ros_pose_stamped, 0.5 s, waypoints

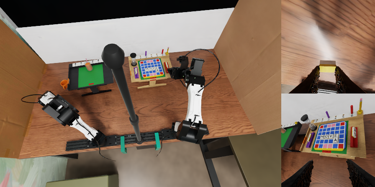R 331 -247 313, 76 40 -51, 24 -90 -36, 52. L 190 481 63, -16 -10 -98, 40 -92 3, 21. Camera -194 -10 1011, 48 -3 -88, -10 -99 -2
right_pose: {position: {x: 0.3306, y: -0.2465, z: 0.3127}, orientation: {x: -0.868, y: -0.025, z: -0.445, w: 0.218}}
right_gripper: {position: 0.0516}
left_pose: {position: {x: 0.1899, y: 0.4810, z: 0.0633}, orientation: {x: 0.974, y: 0.203, z: -0.089, w: 0.034}}
left_gripper: {position: 0.0209}

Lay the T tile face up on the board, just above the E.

right_pose: {position: {x: 0.3903, y: -0.1068, z: 0.3483}, orientation: {x: -0.852, y: -0.072, z: -0.253, w: 0.452}}
right_gripper: {position: 0.0523}
left_pose: {position: {x: 0.2574, y: 0.3389, z: 0.1453}, orientation: {x: 0.965, y: 0.019, z: 0.193, w: 0.176}}
left_gripper: {position: 0.0088}
